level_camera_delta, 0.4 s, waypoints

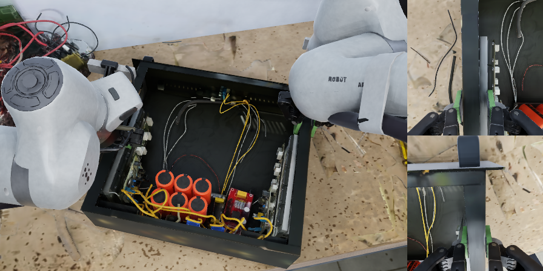R 207 663 389, 0 100 -6, 98 -1 -21, 25. L -170 660 358, 6 95 31, 98 0 -19, 37. Camera 771, 0 87 49, 100 0 0

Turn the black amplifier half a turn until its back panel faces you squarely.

R500480526505498502475 L501475494503500500464
